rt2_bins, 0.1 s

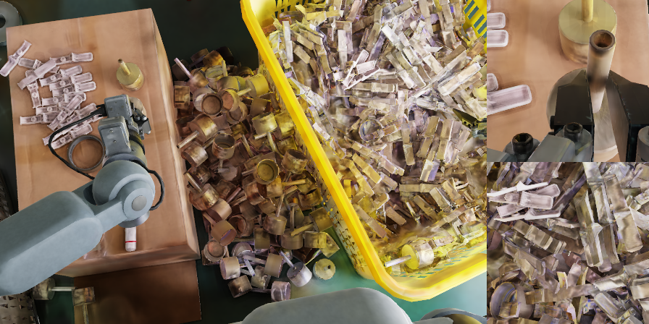R 421 -448 192, 75 32 -57, 40 -92 2, 101. L 554 226 124, 79 4 -62, 5 -100 0, 10. Camera 108 60 1105, 27 -5 -96, -18 -98 0

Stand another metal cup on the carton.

0 128 128 128 128 128 128 0 128 128 120 128 128 128 255
